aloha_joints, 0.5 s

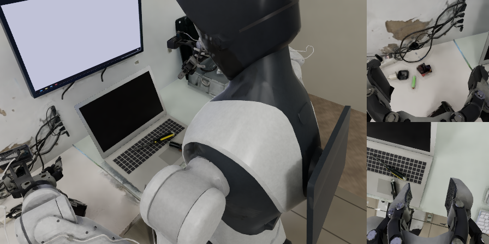R joints -26 -17 59 -126 -11 34 88, 413 -277 262, 55 16 -82, 23 -97 -4, 56. L joints 83 -84 -122 -127 52 -31 -64, 459 346 221, 93 -24 -28, -26 -97 -2, 120. Camera -137 415 786, 46 -58 -67, -78 -62 0
[1.448, -1.460, -2.129, -2.224, 0.901, -0.547, -1.115, 1.00, -0.448, -0.305, 1.025, -2.197, -0.188, 0.586, 1.528, 0.46]

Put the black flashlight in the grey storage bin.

[1.448, -1.460, -2.129, -2.224, 0.901, -0.547, -1.115, 1.00, 0.277, -0.426, 0.166, -2.179, -0.029, 0.840, 1.530, 0.46]
